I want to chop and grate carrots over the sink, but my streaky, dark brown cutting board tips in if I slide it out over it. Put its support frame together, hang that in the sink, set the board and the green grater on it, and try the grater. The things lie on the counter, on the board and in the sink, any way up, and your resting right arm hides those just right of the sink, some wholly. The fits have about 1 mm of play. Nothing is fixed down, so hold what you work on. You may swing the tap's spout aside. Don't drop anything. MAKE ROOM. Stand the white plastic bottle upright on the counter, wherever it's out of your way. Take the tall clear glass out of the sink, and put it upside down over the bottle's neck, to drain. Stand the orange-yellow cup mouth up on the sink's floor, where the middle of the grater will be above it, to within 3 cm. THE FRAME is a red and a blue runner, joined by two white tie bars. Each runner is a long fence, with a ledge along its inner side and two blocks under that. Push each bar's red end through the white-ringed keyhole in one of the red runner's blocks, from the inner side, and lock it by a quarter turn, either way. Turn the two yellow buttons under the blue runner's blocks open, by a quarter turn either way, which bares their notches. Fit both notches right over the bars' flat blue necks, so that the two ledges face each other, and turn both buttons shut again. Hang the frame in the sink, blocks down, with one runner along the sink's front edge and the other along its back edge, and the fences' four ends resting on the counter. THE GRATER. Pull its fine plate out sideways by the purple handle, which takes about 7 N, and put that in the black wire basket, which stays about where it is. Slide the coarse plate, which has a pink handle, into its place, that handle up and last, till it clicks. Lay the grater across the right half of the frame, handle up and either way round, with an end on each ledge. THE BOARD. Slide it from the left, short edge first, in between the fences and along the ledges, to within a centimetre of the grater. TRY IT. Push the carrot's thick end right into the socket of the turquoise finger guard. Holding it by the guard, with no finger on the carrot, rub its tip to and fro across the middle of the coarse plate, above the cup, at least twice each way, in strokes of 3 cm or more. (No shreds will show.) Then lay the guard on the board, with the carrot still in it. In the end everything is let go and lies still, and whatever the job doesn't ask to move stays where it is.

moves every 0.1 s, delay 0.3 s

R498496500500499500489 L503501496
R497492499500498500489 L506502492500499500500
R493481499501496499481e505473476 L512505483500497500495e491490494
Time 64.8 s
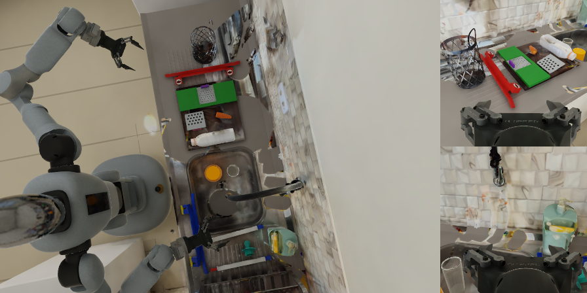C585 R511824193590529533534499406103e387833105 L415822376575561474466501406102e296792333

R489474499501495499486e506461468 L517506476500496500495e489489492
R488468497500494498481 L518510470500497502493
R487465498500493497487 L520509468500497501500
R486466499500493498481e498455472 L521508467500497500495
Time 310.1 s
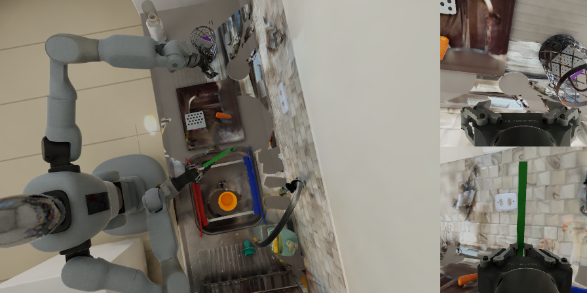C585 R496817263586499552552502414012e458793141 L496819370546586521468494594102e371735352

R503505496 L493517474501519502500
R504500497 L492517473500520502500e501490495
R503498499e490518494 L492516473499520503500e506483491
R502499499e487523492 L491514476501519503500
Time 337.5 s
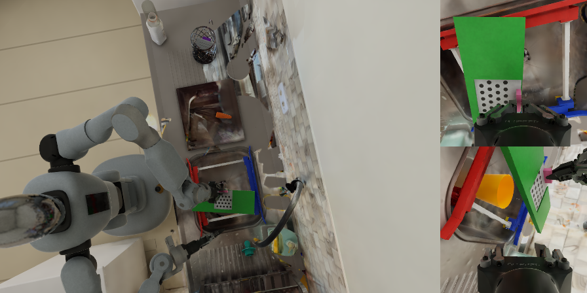C585 R506843186584540536526411539055e408775084 L506846230545589501500499600009e431730296

R526503472490514507500 L508506498500493500493e510525500
R525505474491514508500e513544514 L504504499500496501493
R523505475492513507500 L504500500
R519501483495509504500 L502499500e502513508
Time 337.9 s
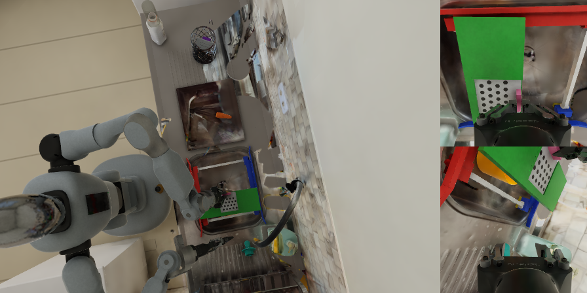C585 R515843176583553517541421546057e412781086 L509850227543590508482499598009e437740291

R514501487496506504500 Le503517510
R514499488496506503500 L500502500
R513499490496505502500
R509501493497504502500e508512509
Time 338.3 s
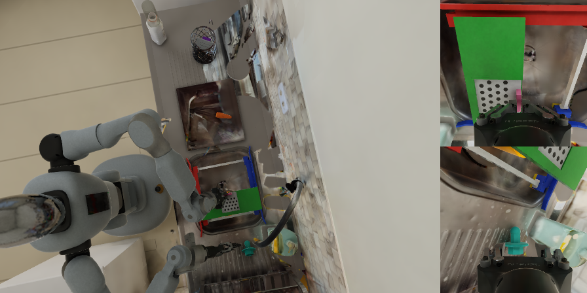C585 R522846168579561498555431547057e418792091 L510850227543590510480499598009e438745292

R507500493497503502500e505514507 Le502516509
R505501496499502501500 Le502518510
R505501497499502501500
R505501496498502501500
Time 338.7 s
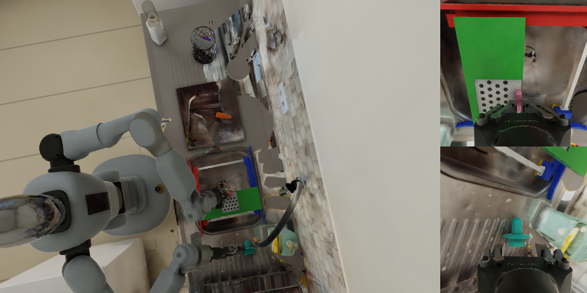C585 R526846163576564489561436547057e422794094 L511850227543590510480499598009e438747293

R506499496498502501500
R505500496498502501500e503512506
R504499497e500514506 Le501511507
Le501510506
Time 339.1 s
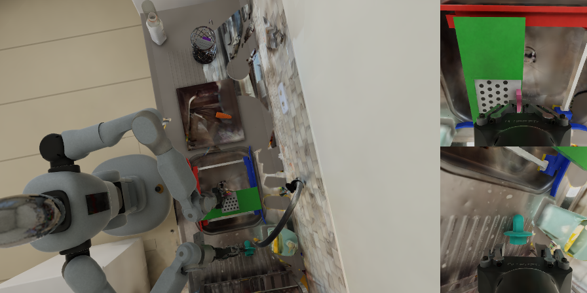C585 R527846162575565486563438547057e423796096 L510850227543590509480499598009e439750295

hold
hold
hold
hold
